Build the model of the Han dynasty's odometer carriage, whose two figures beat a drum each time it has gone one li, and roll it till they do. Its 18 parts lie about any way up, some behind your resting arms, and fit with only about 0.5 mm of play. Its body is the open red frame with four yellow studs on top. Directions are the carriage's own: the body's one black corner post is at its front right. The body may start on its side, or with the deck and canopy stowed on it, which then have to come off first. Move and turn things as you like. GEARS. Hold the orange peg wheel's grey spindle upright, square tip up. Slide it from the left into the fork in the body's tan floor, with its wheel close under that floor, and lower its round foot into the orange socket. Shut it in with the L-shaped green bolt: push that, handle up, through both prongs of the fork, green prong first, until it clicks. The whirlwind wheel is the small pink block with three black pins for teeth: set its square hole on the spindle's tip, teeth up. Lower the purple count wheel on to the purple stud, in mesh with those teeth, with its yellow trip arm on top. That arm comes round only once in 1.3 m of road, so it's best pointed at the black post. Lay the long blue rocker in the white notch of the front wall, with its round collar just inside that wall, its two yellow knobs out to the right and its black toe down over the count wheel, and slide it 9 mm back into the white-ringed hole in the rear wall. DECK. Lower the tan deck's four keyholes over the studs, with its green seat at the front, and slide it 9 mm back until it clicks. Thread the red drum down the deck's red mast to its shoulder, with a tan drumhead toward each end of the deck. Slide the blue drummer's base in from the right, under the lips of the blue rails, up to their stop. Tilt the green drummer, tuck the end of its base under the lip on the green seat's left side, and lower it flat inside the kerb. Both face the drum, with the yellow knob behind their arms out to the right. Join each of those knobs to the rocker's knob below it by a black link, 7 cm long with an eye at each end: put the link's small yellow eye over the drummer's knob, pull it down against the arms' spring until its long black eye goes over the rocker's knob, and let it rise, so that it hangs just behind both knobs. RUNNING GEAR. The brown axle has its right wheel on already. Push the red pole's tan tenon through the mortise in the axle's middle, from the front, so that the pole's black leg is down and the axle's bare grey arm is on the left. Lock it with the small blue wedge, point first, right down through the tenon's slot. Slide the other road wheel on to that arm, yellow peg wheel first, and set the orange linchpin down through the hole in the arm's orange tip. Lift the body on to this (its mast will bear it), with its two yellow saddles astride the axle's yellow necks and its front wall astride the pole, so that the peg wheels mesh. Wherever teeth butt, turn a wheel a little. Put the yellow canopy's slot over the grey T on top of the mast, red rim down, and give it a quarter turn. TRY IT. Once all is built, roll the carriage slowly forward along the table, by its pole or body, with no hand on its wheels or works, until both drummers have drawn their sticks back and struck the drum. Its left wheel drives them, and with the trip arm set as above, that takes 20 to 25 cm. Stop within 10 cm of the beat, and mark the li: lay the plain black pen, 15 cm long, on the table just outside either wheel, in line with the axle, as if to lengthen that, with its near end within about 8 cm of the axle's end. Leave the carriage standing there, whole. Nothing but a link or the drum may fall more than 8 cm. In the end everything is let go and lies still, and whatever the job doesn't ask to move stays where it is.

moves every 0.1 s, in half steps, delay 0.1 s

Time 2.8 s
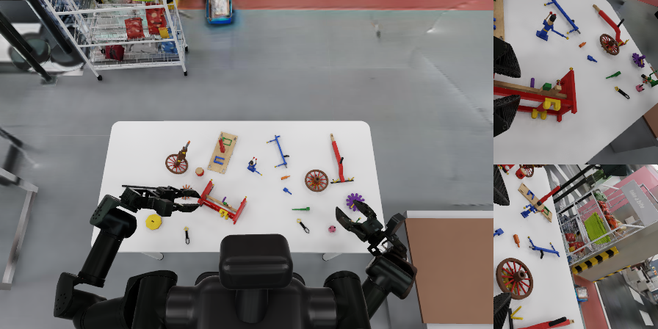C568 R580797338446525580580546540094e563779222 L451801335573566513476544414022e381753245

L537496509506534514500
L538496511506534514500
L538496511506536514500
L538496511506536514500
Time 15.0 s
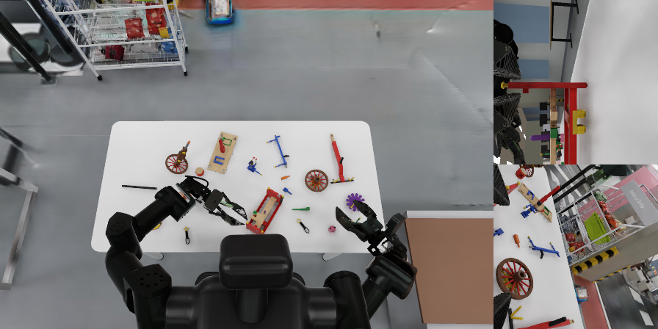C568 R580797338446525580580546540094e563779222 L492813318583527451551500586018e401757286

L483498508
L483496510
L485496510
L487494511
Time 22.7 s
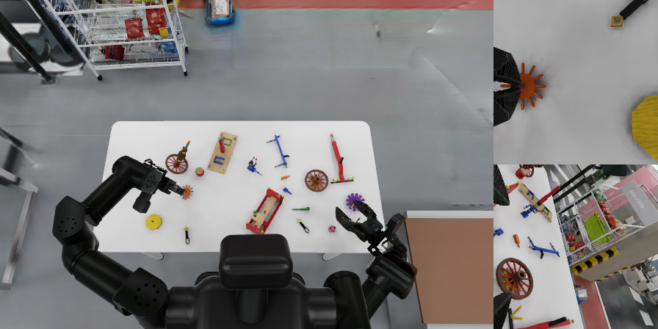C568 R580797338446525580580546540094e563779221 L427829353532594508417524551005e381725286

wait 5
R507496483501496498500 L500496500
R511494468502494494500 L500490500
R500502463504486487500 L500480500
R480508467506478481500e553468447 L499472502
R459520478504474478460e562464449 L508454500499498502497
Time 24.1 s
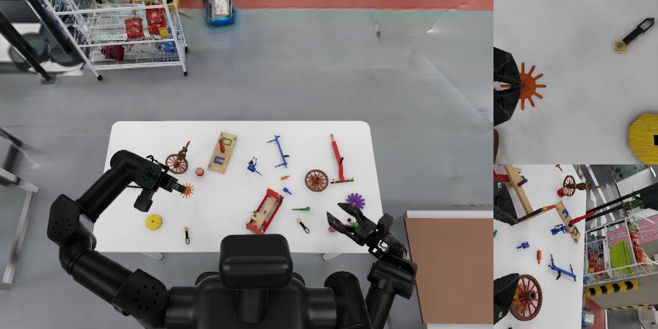C568 R570800331433533567574525562055e575773212 L431817351528596508414521547005e380722287

R448522500504478487473 L567472486496494507497
R447526503502480486484 L567482484495494509496
R446524507502480484494 L570488481495494509496
R467512507503488490500 L543492489498496506496
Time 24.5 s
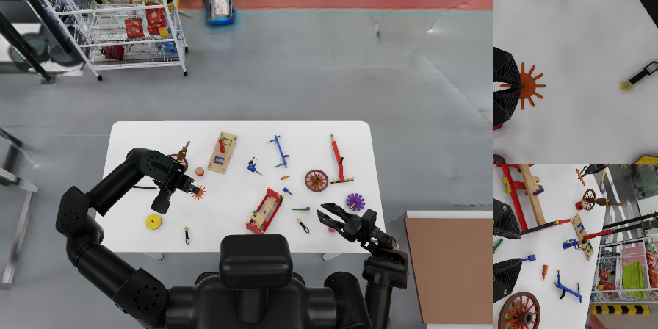C568 R558805332428540556566515574023e582770212 L446812347520598506410516541005e385722293

R464512508505488491500e526492510 L545496488498498506496
R455520510504484487500e529494517 L556498485498494508496
R444526507502480484500 L576498476496496507496
R462514508503488490500 L544500484498498506496e522516517
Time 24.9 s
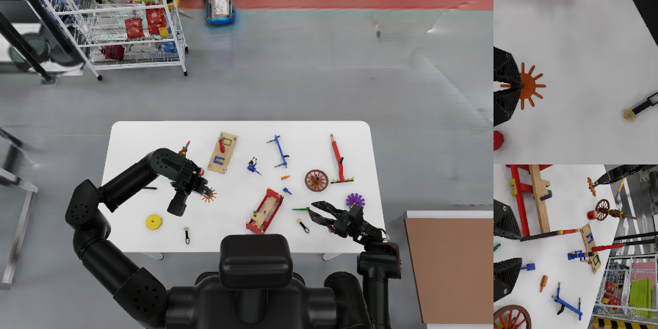C568 R550809333426545550559508580023e586770215 L457812344515599504408512537005e390724297

R466512509504490493500 L546502486498498506496e524520517
R463518512503488490500 L559506484496492507496
R452522513503486490500 L578506476496494507496
R470512510502490494500 L545506482496498505496
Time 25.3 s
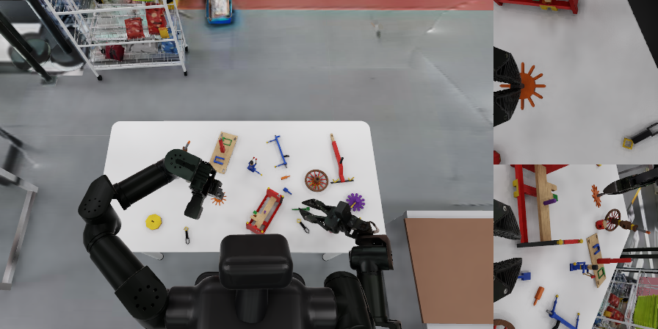C568 R543812335425549545553502585023e588771220 L468813342510599504406508532005e396727302

R479510508501494496500 L545508482496498505496
R480512511 L553512482498494508496
R474514509501496498500 L570516474496496507496
R484510506 L543512481496498505496
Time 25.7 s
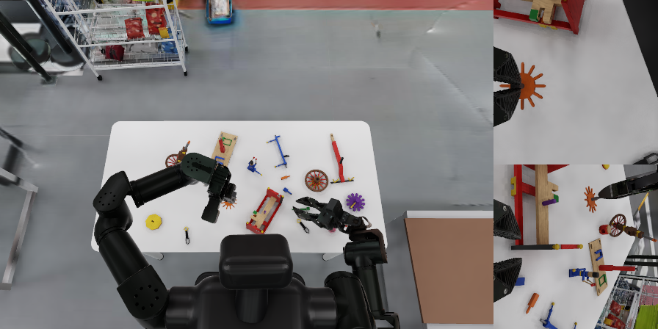C568 R539814337425550543550501586023e588772223 L477814339506600502405505530005e402729305

R494504505 L533512487497498503496
L530516490496496505496
L535516485496496505496e533526507
L526514489e526524503
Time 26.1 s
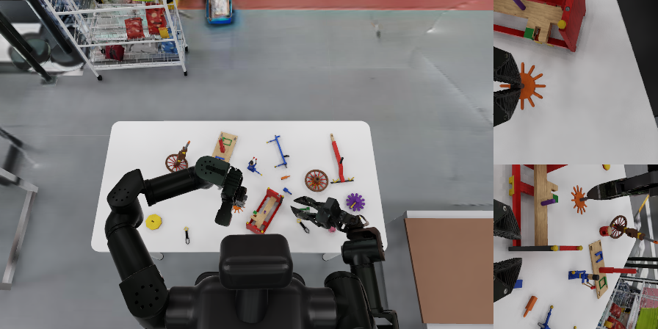C568 R538815337425550542549501587023e588772224 L484817336502600500404502527005e409732308

L521510492
L516508496499498502496
L511510497
L510510495
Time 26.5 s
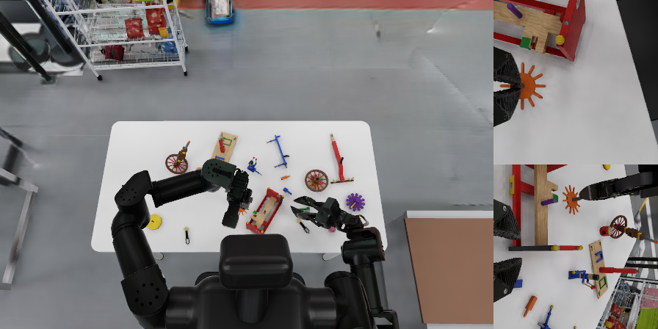C568 R538815338425550542549501587023e588772224 L488819335501600499403501526005e412736309

L508510494
L510510495
L510510495
L507506498
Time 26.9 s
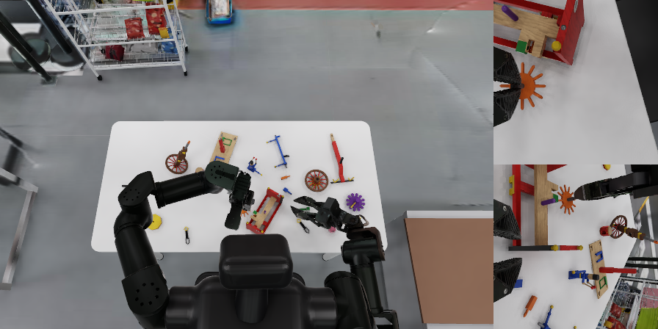C568 R538815338425550542549501587023e588772224 L489822334500600499403501526005e414737309

L502502499
hold
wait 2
R488508507
R475516514
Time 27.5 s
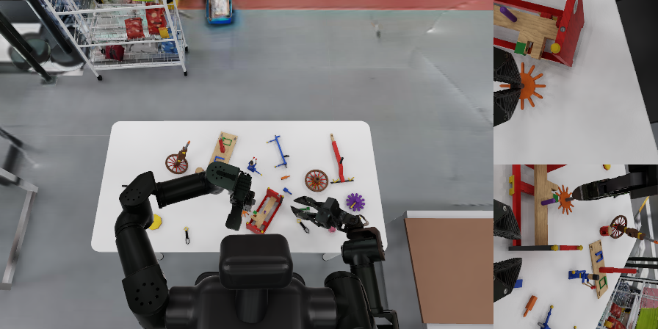C568 R537815338425550542550501587023e588773224 L490822333501600499403501525005e414737309

R466520517
R466518515
R471516513
R483508508
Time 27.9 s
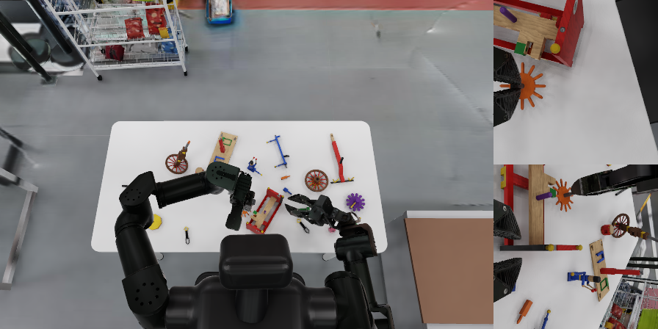C568 R532819341425551542549501587023e586774228 L490822333501600499403501526005e414737309

R488506507
R487508509
R486508506
R486506506
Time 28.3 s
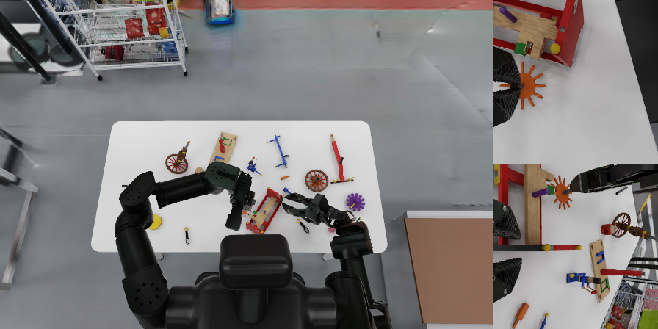C568 R529821343425550542549501587023e584776230 L490822333501600499403501526005e414737309

R488504505
R490506505
R490506505
R491504504
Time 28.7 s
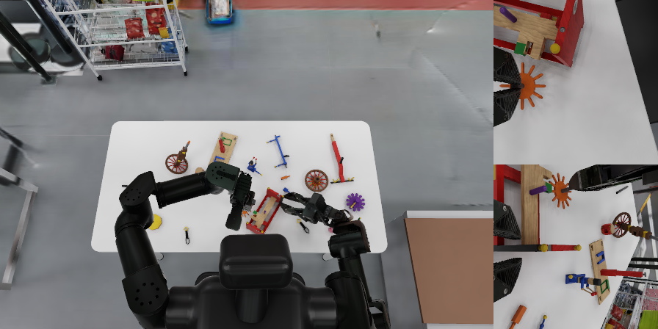C568 R527822344425550542549501587023e584776231 L490822333501600499403501526005e414737309

R493502502500502500477
R498502501500502500477
R496500499500500500484
R499500498500500500493
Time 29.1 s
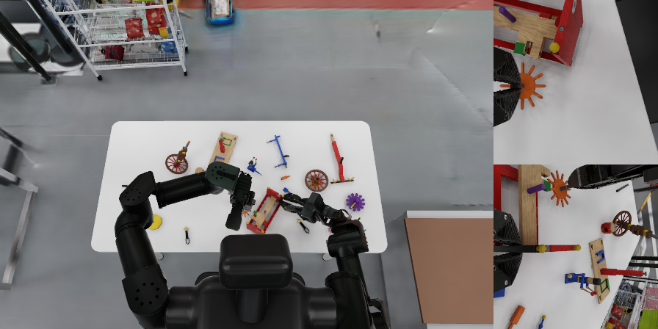C568 R526823344425551543550500587008e583777231 L490822333501600499403501526005e414737309

R499500498500500500493
R499500498500500500493
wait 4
L501498498
L501496498
L507496496
L515498492
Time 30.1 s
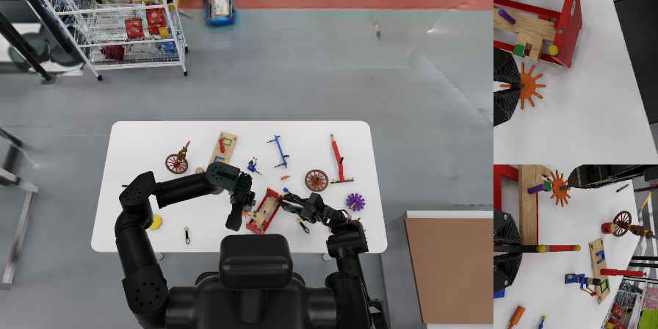C568 R526823344425551543550500587008e583776231 L490822333501600499403501526005e414737309

L520500489
L520500487
L520500489
L520500487
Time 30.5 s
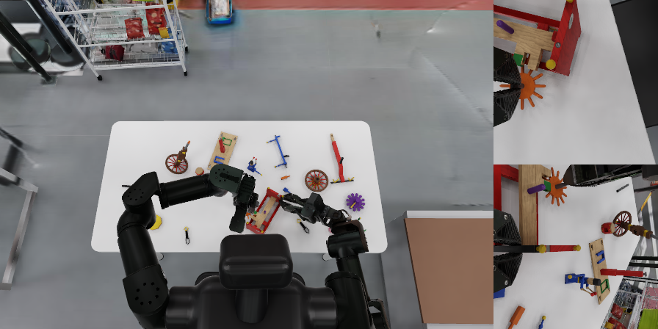C568 R526823344425551543550500587008e583776231 L494822331501600499403501526005e416738309

L516498488
L513496491
L512496495
L510496495
